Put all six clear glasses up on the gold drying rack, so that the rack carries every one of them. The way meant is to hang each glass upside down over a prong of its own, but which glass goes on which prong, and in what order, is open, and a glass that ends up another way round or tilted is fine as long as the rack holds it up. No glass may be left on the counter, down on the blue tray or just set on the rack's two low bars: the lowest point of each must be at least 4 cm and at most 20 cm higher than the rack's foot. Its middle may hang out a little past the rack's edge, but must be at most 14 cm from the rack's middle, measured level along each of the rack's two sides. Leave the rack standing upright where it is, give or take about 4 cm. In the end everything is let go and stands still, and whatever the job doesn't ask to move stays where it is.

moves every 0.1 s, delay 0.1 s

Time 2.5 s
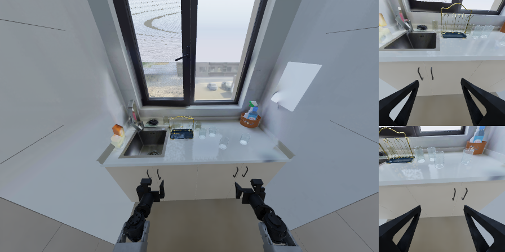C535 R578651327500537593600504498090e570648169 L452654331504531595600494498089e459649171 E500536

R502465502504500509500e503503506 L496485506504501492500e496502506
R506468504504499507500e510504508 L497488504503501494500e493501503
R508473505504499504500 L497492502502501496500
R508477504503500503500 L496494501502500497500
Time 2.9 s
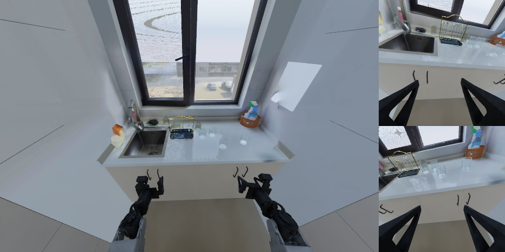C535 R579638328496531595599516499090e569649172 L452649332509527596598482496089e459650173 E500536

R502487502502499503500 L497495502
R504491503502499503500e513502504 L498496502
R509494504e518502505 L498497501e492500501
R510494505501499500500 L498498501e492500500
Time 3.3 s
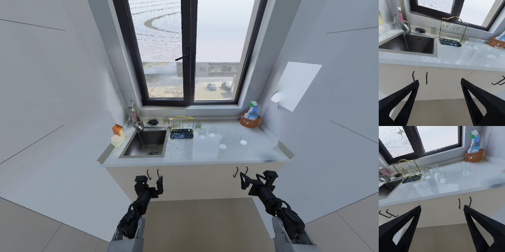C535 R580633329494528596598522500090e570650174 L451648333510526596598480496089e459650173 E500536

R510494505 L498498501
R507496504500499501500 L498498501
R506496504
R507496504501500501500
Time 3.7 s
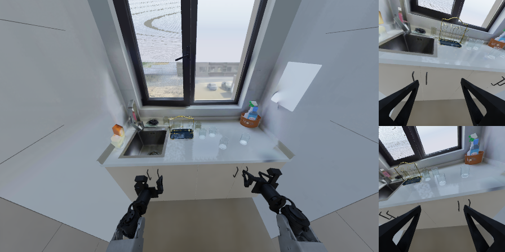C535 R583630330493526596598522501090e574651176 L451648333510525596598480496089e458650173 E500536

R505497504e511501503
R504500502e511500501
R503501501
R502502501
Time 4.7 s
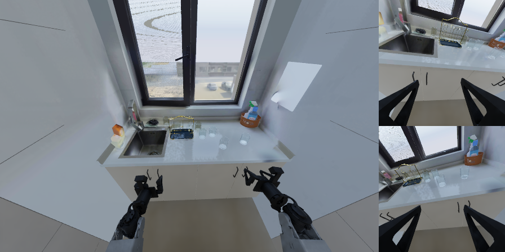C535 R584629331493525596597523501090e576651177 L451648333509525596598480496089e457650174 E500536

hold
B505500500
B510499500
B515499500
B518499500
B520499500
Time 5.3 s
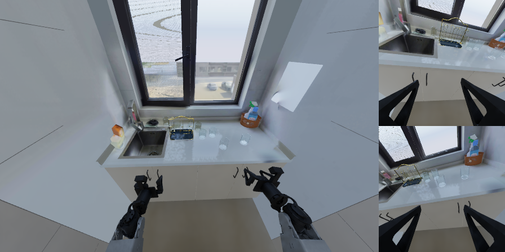C535 R583629330493525596597523501090e575651176 L450647332509525596598480496089e456649173 E500536

B520498500
B520498500
B520498500
B520498500
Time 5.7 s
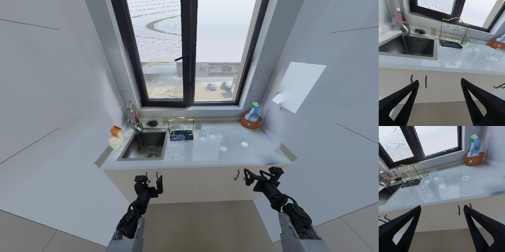C536 R584630330492525596597523502090e577652176 L451648331509525596598480496089e459650171 E500536

B520498500
B521497500
B521497500
B521497500
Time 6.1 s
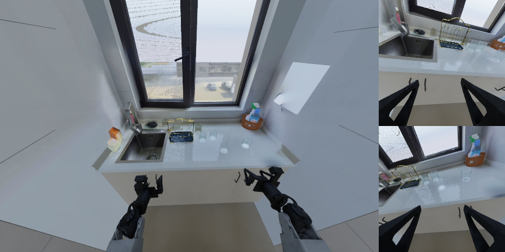C535 R584633331493525596597523501090e576655177 L450652332509525596598480496089e457654173 E500536

B520498500
B520498500
B520498500
B520498500
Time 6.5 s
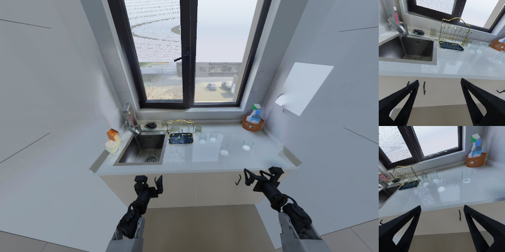C535 R584629331493525596597523501090e575651177 L451648333510525596598480495089e457650174 E500536

B520498500
B520498500
B520498500
B521497500
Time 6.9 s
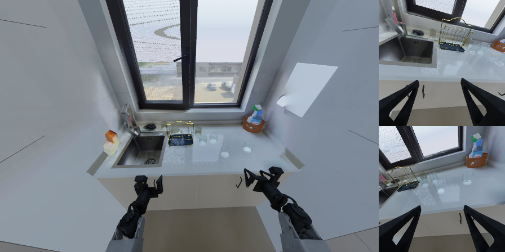C536 R584628332492525596597523502090e578650178 L451647333509525596598480496089e459649174 E500536

B521497500
B521497500
B520498500
B520498500
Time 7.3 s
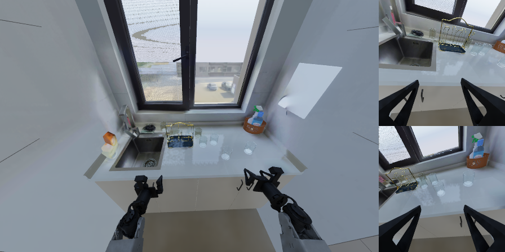C535 R585629326494525597597523500090e575651173 L451648330510525596598480495089e456650170 E500536

B520498500
B520498500
B520498499
B520498500
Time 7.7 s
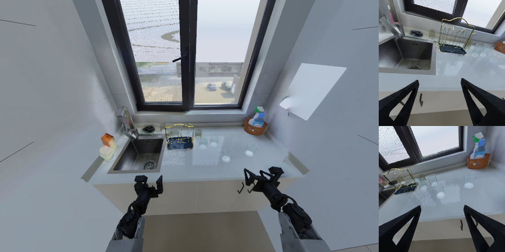C535 R582631331492525596597523502090e575653177 L449650332509525596598480496089e456652172 E500536

B520498500
B521497500
B521497500
B521497500
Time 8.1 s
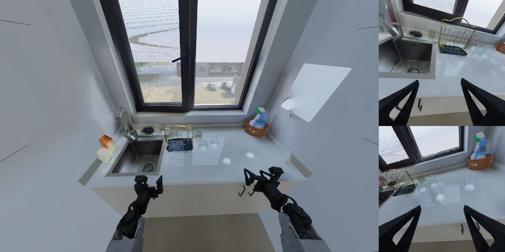C534 R583631334493525596597523501090e574653180 L449650336509525596598480496089e455652176 E500536

B520498500
B520498500
B520498500
B520498500
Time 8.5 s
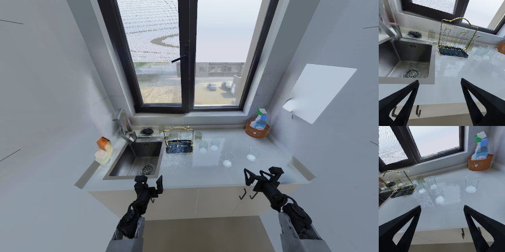C535 R586628330493525596597523501090e577650176 L453647332510525596598480495089e459649172 E500536

B520498500
B520498500
B520498500
B521497500
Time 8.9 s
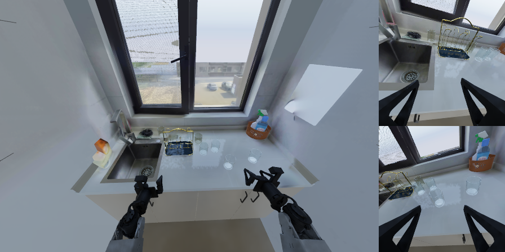C535 R584629332492525596597523502090e576651178 L450648333509525596598480496089e458650174 E500536

B521497500
B521497500
B520498500
B520498500
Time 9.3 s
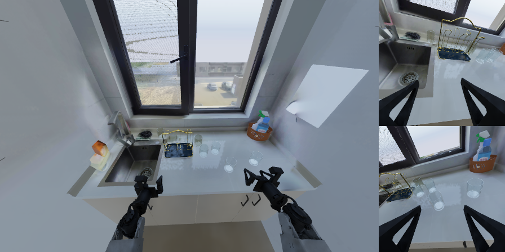C535 R584630329493525596597523501090e577652175 L451648331509525596598480496089e458650171 E500536

B520498500
B520498500
B520498500
B520498500
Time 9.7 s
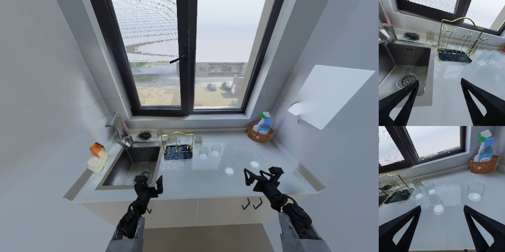C536 R583627329493525596597523501090e574649175 L449646331510525596598480495089e455648172 E500536

B520498500
B521498500
B521497500
B521497500
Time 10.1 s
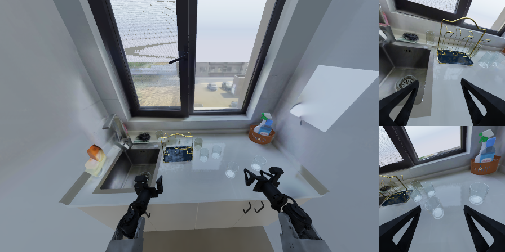C536 R582632329493525596597523501090e575654175 L449651331509525596598480496089e456653171 E500536

B520497500
B520498500
B520498500
B520498500
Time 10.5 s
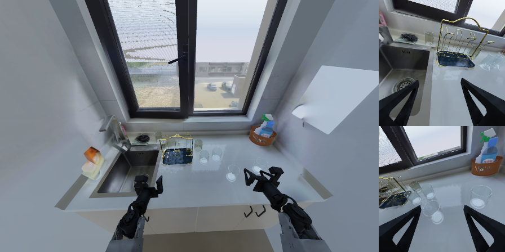C536 R584628330493525596597523501090e577650176 L451647332509525596598480496089e458649172 E500536

B520498500
B520498500
B520498500
B520498500
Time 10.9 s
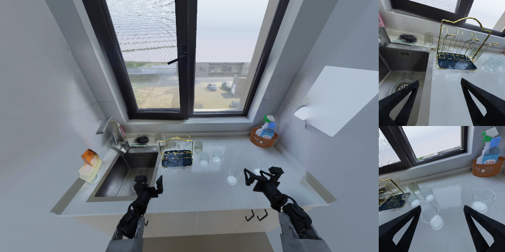C535 R585628330492525596597523502090e577650176 L451647331509525596598480496089e459649172 E500536

B520498500
B521497500
B521497500
B521497500
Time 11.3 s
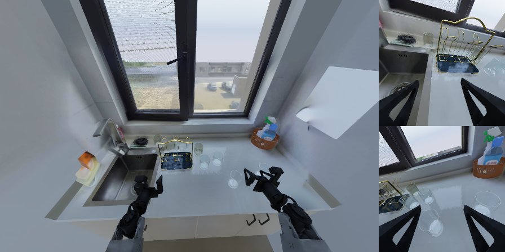C535 R582631330493525596597523501090e574653176 L449650332509525596598480496089e456652172 E500536

B520498500
B515498500
B510499500
B506499500
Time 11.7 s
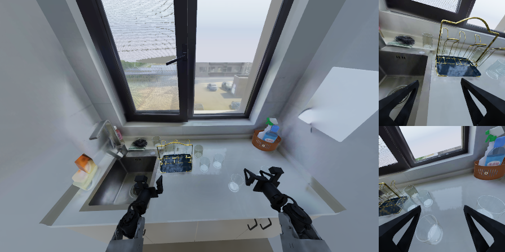C535 R583628330493525596597523502090e576650175 L450647331509525596598480496089e457649171 E500536

hold
hold
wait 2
R506504497501501498500 L491500507
R512509493502502497500 L482501514501501500500
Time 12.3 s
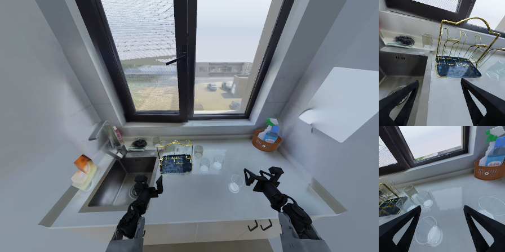C535 R587626333492525596597523502090e579648179 L454644334509525596598480496089e461646175 E500536

R518517487503504495500 L474499523502502502500
R521524484502505494500 L473499527503502504500
R519524484502504495500 L476497527504502504500
R521522486503505495500 L479496529504502503500
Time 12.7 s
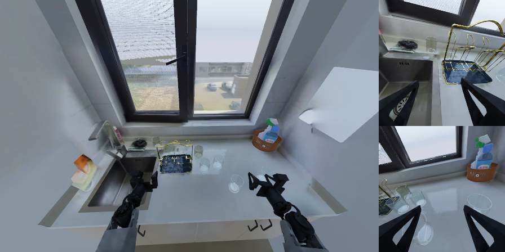C535 R594630329500520598599517497090e580645172 L444644343510522597598483494089e454649183 E500536

R524523487503505494500 L480496531504502503500
R523524488503505494500 L481495531504502503500
R525524491503505494500 L483495533504502503500
R526523495504505494500 L485496535504502503500
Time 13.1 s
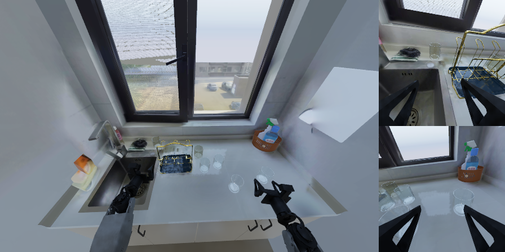C535 R603638325508514599599509491090e581642165 L437643354512518598599488490089e447651195 E500536

R526522497504505494500 L487496534504502503500
R520518502503503496500 L491497535504502503500
R516514506502502497500 L494500537503502503500
R514510508502502497500 L495502537503502503500
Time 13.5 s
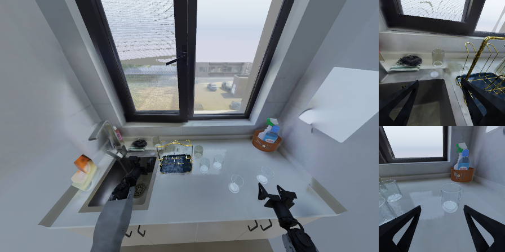C535 R612646325514509599599503486090e581641165 L432642367514513598599492487089e441651207 E500536

R507503507 L495502535504502503500
R503499504 L495504531503501503500
R502498501 L497507527502501503500
R501498501 L499505522502501502500
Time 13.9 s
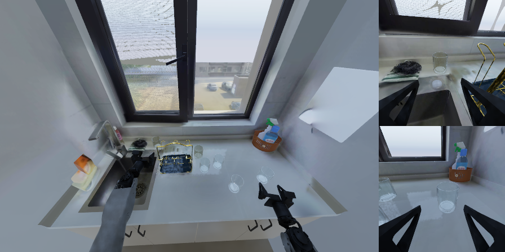C535 R614648326515507599599501484090e581642167 L431644380516509598599496485089e439651219 E500536

L499503514
L499503511501501501500
L499505510
L499506510
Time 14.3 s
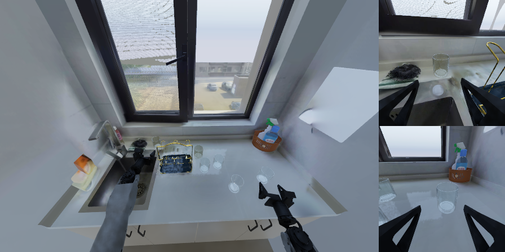C535 R614648326516507599599501484090e582642167 L430645385516508598599498484089e438650224 E500536

L499504508
L500503507
L500504507
L500504508
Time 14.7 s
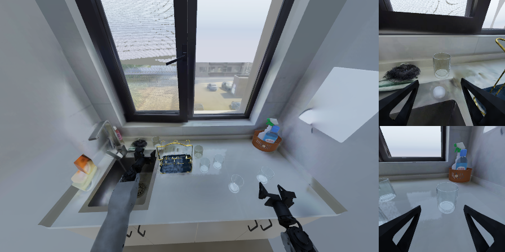C535 R614648326516507599599501484090e582642167 L430647388517508598599498483089e438650227 E500536

L500503506
L500501503
hold
hold
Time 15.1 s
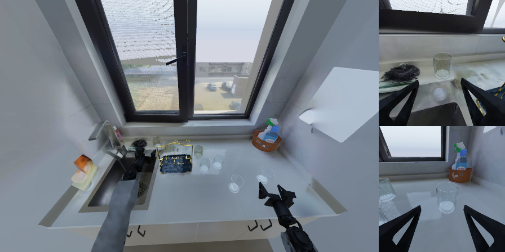C535 R614648326516507599599501484090e582642167 L430648390517508598599498483089e438650229 E500536

hold
R508506501
R516511503
R516513517
R509511527
R503505531
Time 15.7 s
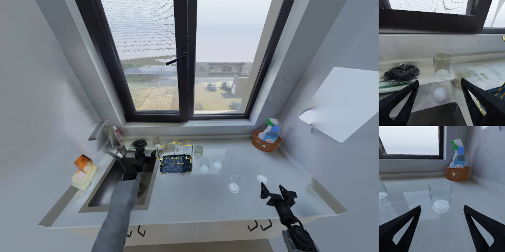C535 R619651328517507598599500483090e584643169 L430648390517508598599498483089e438650229 E500536

R501501519
R502503513
R502506512
R501508514
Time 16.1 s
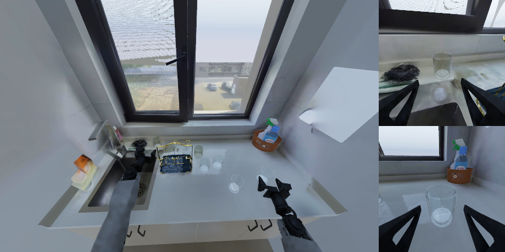C535 R621652337516506599599500484090e586647179 L430648390517508598599498483089e438650229 E500536

R500503514
R500502511
R501504508
R501505507
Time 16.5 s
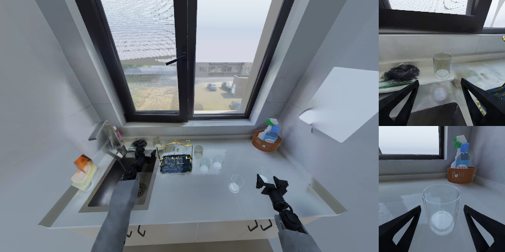C535 R621653342516506599599501484090e586648183 L430648390517508598599498483089e438650229 E500536

R500504507
R500503508
R500503505
R500503502
